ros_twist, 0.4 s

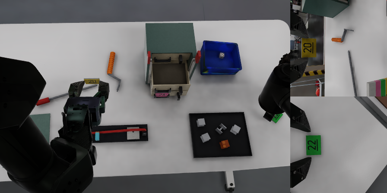R 462 -471 7, -17 -17 -97, -70 71 0, 57. L 504 132 168, 83 0 -55, -1 100 -1, 43. Camera 174 11 858, 38 -4 -92, -2 -100 4

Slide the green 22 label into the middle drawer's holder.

right_twist: {linear: {x: 0.004, y: -0.002, z: 0.010}, angular: {x: 0.00, y: -0.01, z: 0.00}}
right_gripper: {position: 0.033}
left_twist: {linear: {x: 0.000, y: 0.000, z: 0.000}, angular: {x: 0.00, y: 0.00, z: 0.00}}
left_gripper: {position: 0.032}
